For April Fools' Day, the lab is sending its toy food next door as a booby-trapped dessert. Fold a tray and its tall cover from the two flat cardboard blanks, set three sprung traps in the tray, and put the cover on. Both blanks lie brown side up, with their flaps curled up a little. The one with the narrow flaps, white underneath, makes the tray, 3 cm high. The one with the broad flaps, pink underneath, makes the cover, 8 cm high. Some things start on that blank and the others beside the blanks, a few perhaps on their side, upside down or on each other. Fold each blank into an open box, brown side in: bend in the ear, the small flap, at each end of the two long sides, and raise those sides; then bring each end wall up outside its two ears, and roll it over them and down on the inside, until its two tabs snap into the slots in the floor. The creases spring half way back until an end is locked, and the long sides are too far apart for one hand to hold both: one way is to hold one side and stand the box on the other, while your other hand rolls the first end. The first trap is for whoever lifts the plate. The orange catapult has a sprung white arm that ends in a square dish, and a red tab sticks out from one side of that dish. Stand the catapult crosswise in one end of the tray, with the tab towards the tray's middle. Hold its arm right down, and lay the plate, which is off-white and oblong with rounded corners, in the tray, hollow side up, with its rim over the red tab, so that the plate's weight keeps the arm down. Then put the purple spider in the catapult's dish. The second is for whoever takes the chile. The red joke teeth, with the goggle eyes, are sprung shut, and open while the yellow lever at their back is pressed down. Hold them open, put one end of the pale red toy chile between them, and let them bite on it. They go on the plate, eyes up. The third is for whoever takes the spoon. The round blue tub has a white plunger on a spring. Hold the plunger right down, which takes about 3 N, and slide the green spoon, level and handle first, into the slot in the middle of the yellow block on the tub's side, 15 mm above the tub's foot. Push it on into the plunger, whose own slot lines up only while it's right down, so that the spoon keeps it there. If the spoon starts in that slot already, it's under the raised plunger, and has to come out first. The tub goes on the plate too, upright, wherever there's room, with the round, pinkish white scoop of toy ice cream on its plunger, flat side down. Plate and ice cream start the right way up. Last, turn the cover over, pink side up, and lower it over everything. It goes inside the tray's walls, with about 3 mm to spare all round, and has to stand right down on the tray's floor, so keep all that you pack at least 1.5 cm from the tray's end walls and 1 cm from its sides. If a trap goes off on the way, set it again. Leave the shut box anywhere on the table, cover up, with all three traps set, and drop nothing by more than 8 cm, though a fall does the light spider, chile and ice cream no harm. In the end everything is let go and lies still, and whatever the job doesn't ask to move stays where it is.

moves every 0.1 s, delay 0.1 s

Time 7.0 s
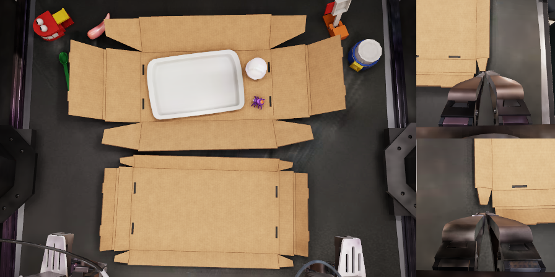C583 R553669204454589501496499400000 L455668204548588497501503600000

R500522499 L495527504503501502500
R501519501 L495524507
R504518504 L496520508
R505516506 L495518507
R505514506 L495516507
